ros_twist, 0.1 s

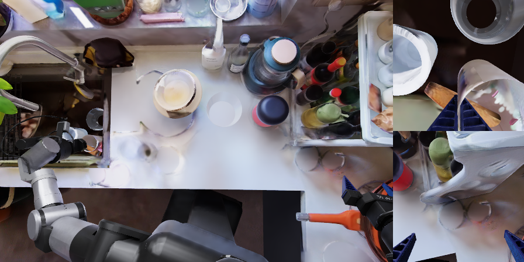R 341 -326 512, 56 10 -82, 17 -99 0, 103. L 96 651 121, 20 6 -98, 44 -90 3, 5. Camera 285 108 1149, 4 7 -100, 35 -94 -5

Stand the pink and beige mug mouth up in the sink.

right_twist: {linear: {x: 0.000, y: 0.000, z: 0.000}, angular: {x: 0.00, y: 0.00, z: 0.00}}
right_gripper: {position: 0.103}
left_twist: {linear: {x: 0.004, y: 0.002, z: -0.027}, angular: {x: 0.00, y: 0.00, z: 0.00}}
left_gripper: {position: 0.000}
